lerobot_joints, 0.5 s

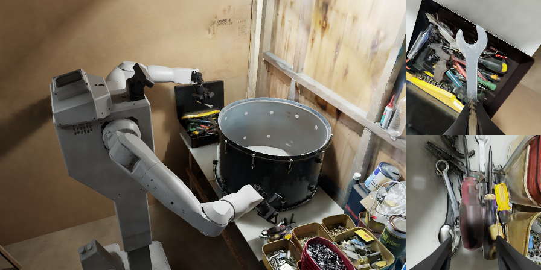R joints -54 -55 84 86 -94 -37 -40, 647 -352 117, 45 -18 -88, 11 -96 25, 44. L joints 79 72 -90 -77 12 30 61, 641 570 322, 24 0 -97, -86 -46 -21, 9. Torso joints -205. Base. Camera -145 -1383 1500, 31 77 -56, 93 -37 0
{"right_j1.pos": -53.7, "right_j2.pos": -54.7, "right_j3.pos": 83.5, "right_j4.pos": 85.7, "right_j5.pos": -94.0, "right_j6.pos": -37.1, "right_j7.pos": -40.3, "right_grip.pos": 49, "left_j1.pos": 79.0, "left_j2.pos": 72.3, "left_j3.pos": -90.2, "left_j4.pos": -77.0, "left_j5.pos": 12.4, "left_j6.pos": 29.7, "left_j7.pos": 61.1, "left_grip.pos": 10, "t1.pos": -205.0, "forward.pos": 0.0, "left.pos": 0.0, "turn_left.pos": 0.0}

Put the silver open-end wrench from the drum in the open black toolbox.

{"right_j1.pos": -53.9, "right_j2.pos": -52.9, "right_j3.pos": 85.3, "right_j4.pos": 82.4, "right_j5.pos": -92.6, "right_j6.pos": -35.8, "right_j7.pos": -38.3, "right_grip.pos": 50, "left_j1.pos": 64.3, "left_j2.pos": 70.1, "left_j3.pos": -81.3, "left_j4.pos": -67.8, "left_j5.pos": 31.7, "left_j6.pos": 42.7, "left_j7.pos": 39.8, "left_grip.pos": 0, "t1.pos": -205.0, "forward.pos": 0.0, "left.pos": 0.0, "turn_left.pos": 0.0}
